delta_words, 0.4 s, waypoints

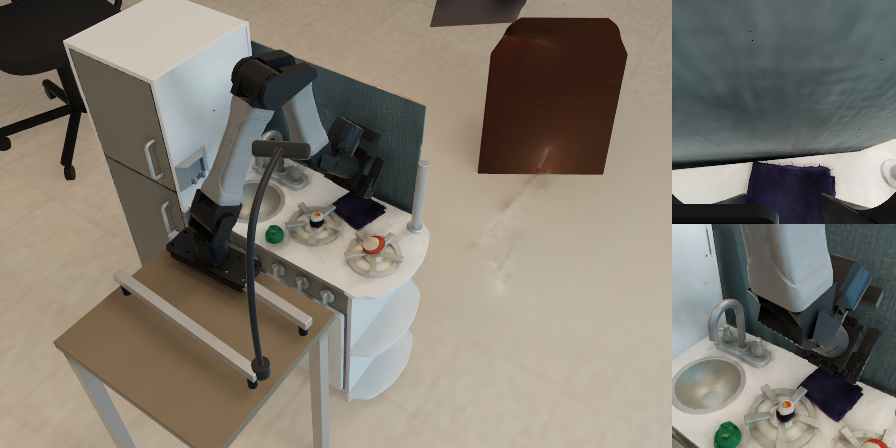R 54 1018 1124, 47 69 55, 77 -1 -64, 73. Camera 1077, 0 71 70, 100 0 0

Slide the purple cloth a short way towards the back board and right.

R left 1 down 23 near 4 tipnear 1 tipleft 1
